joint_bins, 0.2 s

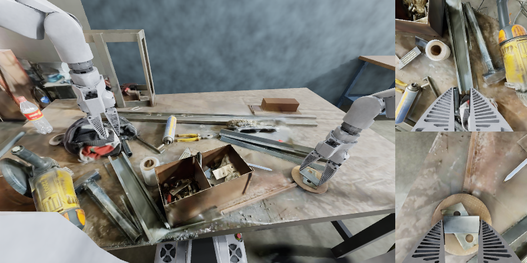R joints 7 -59 -136 -48 13 48 54, 202 -478 33, -9 16 -98, 87 49 0, 78. L joints -53 55 153 -93 -5 -36 -61, 241 350 234, 5 3 -100, -50 87 0, 34. Base. Camera -222 24 620, 78 0 -63, 0 -100 1

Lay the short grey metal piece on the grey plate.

131 126 128 124 127 126 129 195 128 128 128 128 128 128 128 75 128 128 128
